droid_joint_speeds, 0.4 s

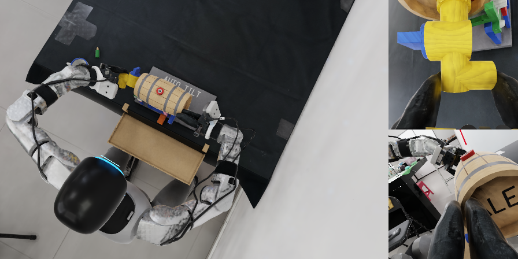R joints -51 -39 35 31 55 22 75, 301 -22 147, -5 100 -6, 88 1 -48, 6. L joints -33 77 -44 13 -15 -19 -30, 317 206 90, 50 -52 -69, -83 -7 -55, 47. Camera 101 -177 1220, 16 9 -98, 49 -87 0

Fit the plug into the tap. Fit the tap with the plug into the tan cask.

[0.00, 0.00, 0.00, 0.00, 0.00, 0.00, 0.00, 1.00, 0.00, -0.01, 0.00, 0.02, 0.01, -0.01, -0.01, 0.98]
